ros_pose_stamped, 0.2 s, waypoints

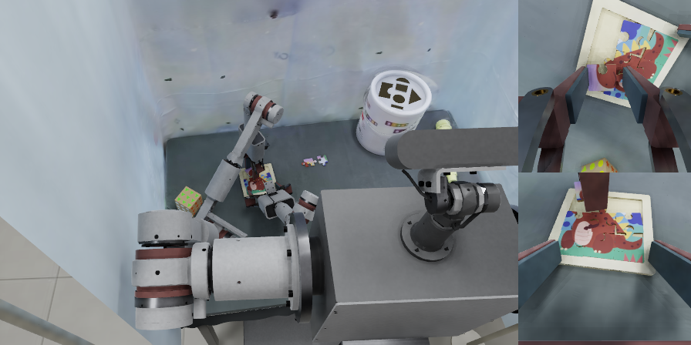R 419 200 11, 70 22 -68, 29 -96 0, 78. L 473 230 37, -1 1 -100, -87 -50 1, 35. Camera -206 237 1112, 53 -2 -85, -4 -100 0
right_pose: {position: {x: 0.4189, y: 0.1996, z: 0.0109}, orientation: {x: -0.905, y: -0.135, z: -0.398, w: 0.060}}
right_gripper: {position: 0.0782}
left_pose: {position: {x: 0.4731, y: 0.2303, z: 0.0373}, orientation: {x: 0.865, y: -0.502, z: -0.007, w: 0.001}}
left_gripper: {position: 0.0355}

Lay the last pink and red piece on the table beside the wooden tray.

right_pose: {position: {x: 0.4171, y: 0.1968, z: 0.0058}, orientation: {x: -0.908, y: -0.131, z: -0.393, w: 0.059}}
right_gripper: {position: 0.0781}
left_pose: {position: {x: 0.4766, y: 0.2181, z: 0.0384}, orientation: {x: 0.858, y: -0.513, z: -0.007, w: 0.000}}
left_gripper: {position: 0.0317}
